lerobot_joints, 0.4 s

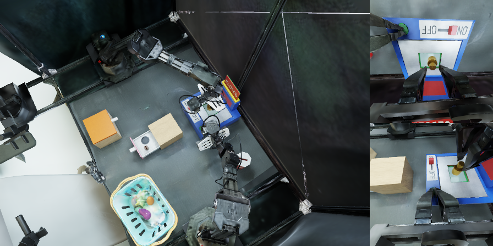R joints -43 11 40 104 34 -132, 205 -65 88, 1 83 -56, 100 -2 -1, 0. L joints 32 41 -38 0 85 118, 294 8 109, 1 0 -100, -6 100 0, 33. Camera -33 -301 1193, 15 26 -95, 86 -50 0
{"right_j1.pos": -42.5, "right_j2.pos": 10.8, "right_j3.pos": 39.7, "right_j4.pos": 104.3, "right_j5.pos": 34.0, "right_j6.pos": -132.0, "right_grip.pos": 0, "left_j1.pos": 32.4, "left_j2.pos": 40.8, "left_j3.pos": -37.6, "left_j4.pos": -0.2, "left_j5.pos": 85.3, "left_j6.pos": 117.5, "left_grip.pos": 54}

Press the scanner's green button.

{"right_j1.pos": -42.2, "right_j2.pos": 6.4, "right_j3.pos": 38.9, "right_j4.pos": 94.8, "right_j5.pos": 32.3, "right_j6.pos": -121.0, "right_grip.pos": 0, "left_j1.pos": 32.4, "left_j2.pos": 40.8, "left_j3.pos": -37.6, "left_j4.pos": -0.2, "left_j5.pos": 85.3, "left_j6.pos": 117.5, "left_grip.pos": 56}
